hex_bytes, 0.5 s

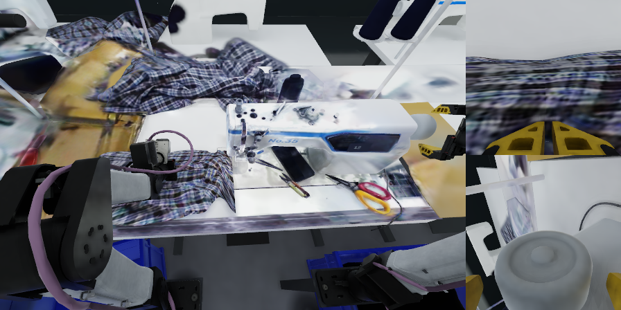R 593 402 379, -14 57 81, -2 81 -58, 94. L -216 575 350, -3 71 71, 100 0 5, 5. Camera 596, 2 82 57, 100 -3 0

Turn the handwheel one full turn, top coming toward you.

8147928E83B582D84C011800800800800800800F31
